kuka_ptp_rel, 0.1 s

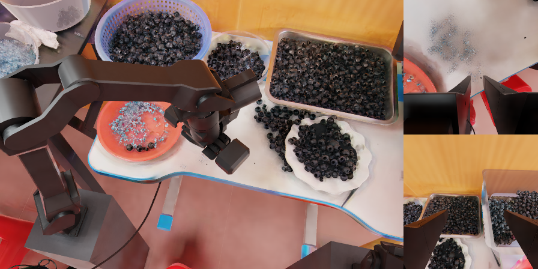R joints 0 68 75 -44 1 -1, 349 -309 298, 79 -2 -61, -1 -100 2, 86. L joints -52 100 66 -51 -2 -20, 201 52 48, 8 -6 -100, -53 -85 1, 18. Camera -123 -3 712, 47 10 -88, 21 -98 0

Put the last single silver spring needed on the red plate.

L: PTP_REL {A1 -0.25, A2 -0.61, A3 -0.84, A4 0.00, A5 -0.11, A6 -0.99}
L: GRIP(18.7)
